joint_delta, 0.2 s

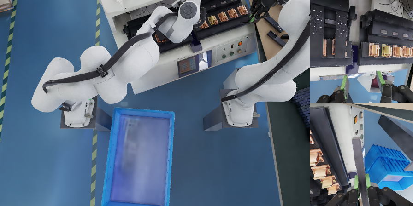R joints -20 7 4 -126 16 112 45, 451 -537 156, -25 34 -91, -91 -40 10, 15. L joints 70 -49 -120 -93 -37 142 -77, 396 -190 196, 41 -21 -89, 47 -78 40, 59. Camera -307 12 1258, 23 1 -97, 0 -100 -1

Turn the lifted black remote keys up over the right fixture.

R513494513495514480495485 L445502524454455574467501
